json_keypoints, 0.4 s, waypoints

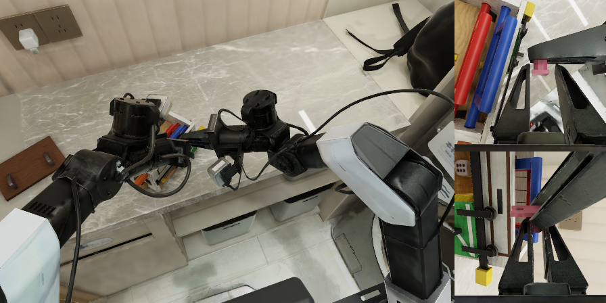R 446 -21 137, 43 87 -24, 17 19 97, 11. L 430 -3 145, 46 -53 -71, -55 -80 24, 25. Camera 81 10 675, 49 -16 -85, -31 -95 0
{"right": {"points": [393.9, -124.9, 166.7, 443.3, -23.7, 122.4, 448.6, -17.9, 152.5]}, "left": {"points": [374.9, 60.4, 229.8, 418.0, -21.4, 150.1, 442.9, 14.4, 139.4]}}

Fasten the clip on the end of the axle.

{"right": {"points": [411.6, -136.4, 179.2, 469.4, -36.1, 145.9, 472.2, -33.2, 165.4]}, "left": {"points": [364.7, 72.8, 244.4, 407.3, -9.1, 164.5, 432.1, 26.7, 153.6]}}
